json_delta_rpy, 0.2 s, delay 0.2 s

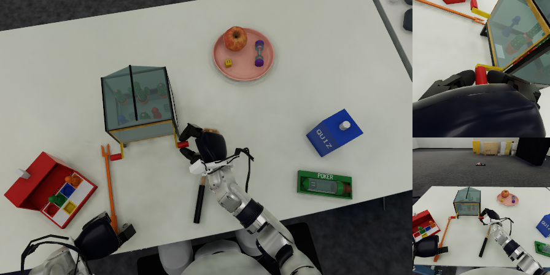R 388 34 64, 31 79 -52, 90 -8 42, 16, tips -19 73 128, -18 95 123, -47 35 52. L 203 255 12, 22 0 -98, 5 -100 1, 48, tips 22 56 133, 20 109 132, 49 36 55. Camera 181 6 755, 30 -5 -95, -18 -98 0

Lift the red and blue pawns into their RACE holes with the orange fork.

{"right": {"position": {"x": -17.0, "y": -0.8, "z": 9.1}, "grip": 0.01}, "left": {"position": {"x": 0.0, "y": 0.1, "z": 3.3}, "rotation": {"roll": 0.1, "pitch": -0.2, "yaw": 0.0}, "grip": 0.00, "thumb": {"thumb_x": -1.6, "thumb_y": 18.2, "thumb_z": -3.8}, "index": {"index_x": -4.3, "index_y": -15.1, "index_z": -3.5}}}
